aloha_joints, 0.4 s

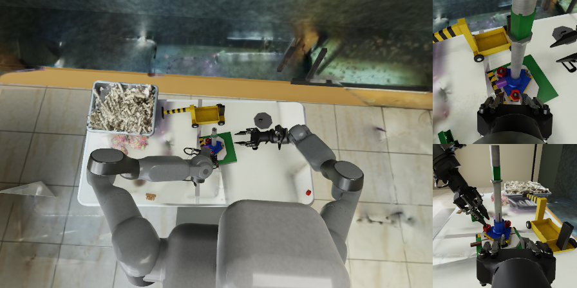R joints -8 56 -66 44 59 28 -57, 519 -46 136, 3 90 -43, 100 -3 -1, 44. L joints 0 -53 80 -100 -107 5 -56, 444 81 110, 50 -8 -86, -18 -98 -1, 37. Camera 70 47 1388, 32 0 -95, 5 -100 1
[-0.001, -0.929, 1.389, -1.745, -1.875, 0.094, -0.974, 0.41, -0.134, 0.984, -1.159, 0.773, 1.026, 0.493, -1.002, 0.49]

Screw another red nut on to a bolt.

[0.124, -1.121, 1.215, -1.640, -2.033, -0.292, -1.372, 0.41, -0.134, 0.984, -1.159, 0.773, 1.026, 0.493, -1.002, 0.51]
